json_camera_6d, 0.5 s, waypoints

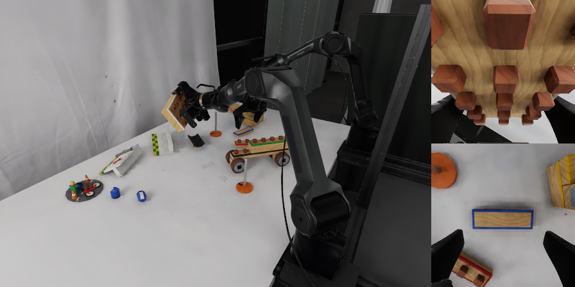R 132 -90 1098, -15 77 62, 78 -29 55, 99. L -117 -151 968, -62 -8 78, -53 -69 -49, 95. Camera 497, 0 -88 -47
{"right": {"position": [0.132, -0.090, 1.098], "rotation": [-0.603, -0.567, 0.562, 0.783, -0.286, 0.552], "gripper": 0.099}, "left": {"position": [-0.117, -0.151, 0.968], "rotation": [-0.576, 0.718, -0.390, -0.527, -0.692, -0.494], "gripper": 0.095}}

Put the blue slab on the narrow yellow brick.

{"right": {"position": [0.130, -0.093, 1.098], "rotation": [-0.612, -0.576, 0.542, 0.774, -0.295, 0.560], "gripper": 0.100}, "left": {"position": [-0.118, -0.151, 0.968], "rotation": [-0.575, 0.718, -0.391, -0.528, -0.691, -0.494], "gripper": 0.055}}
